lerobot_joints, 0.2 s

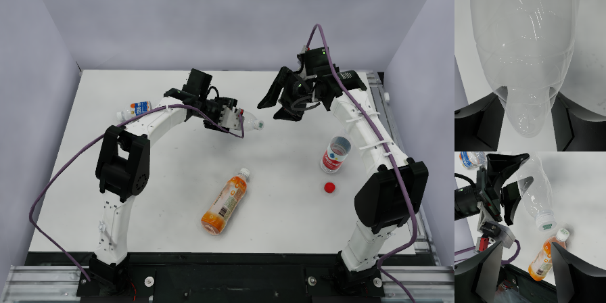R joints 16 103 102 -50 -22 39, 406 -108 246, 47 52 -72, -11 -77 -63, 56. L joints -25 127 105 -31 36 83, 483 5 102, 19 -74 -65, -80 26 -54, 50. Camera -157 9 958, 51 0 -86, 0 -100 0
{"right_j1.pos": 16.2, "right_j2.pos": 102.9, "right_j3.pos": 102.2, "right_j4.pos": -50.4, "right_j5.pos": -22.1, "right_j6.pos": 39.2, "right_grip.pos": 61, "left_j1.pos": -24.8, "left_j2.pos": 127.0, "left_j3.pos": 104.5, "left_j4.pos": -30.6, "left_j5.pos": 36.1, "left_j6.pos": 83.3, "left_grip.pos": 54}

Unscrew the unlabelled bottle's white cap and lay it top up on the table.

{"right_j1.pos": 18.4, "right_j2.pos": 101.5, "right_j3.pos": 100.6, "right_j4.pos": -48.4, "right_j5.pos": -19.7, "right_j6.pos": 42.2, "right_grip.pos": 60, "left_j1.pos": -22.4, "left_j2.pos": 125.4, "left_j3.pos": 102.8, "left_j4.pos": -28.2, "left_j5.pos": 44.0, "left_j6.pos": 79.3, "left_grip.pos": 8}
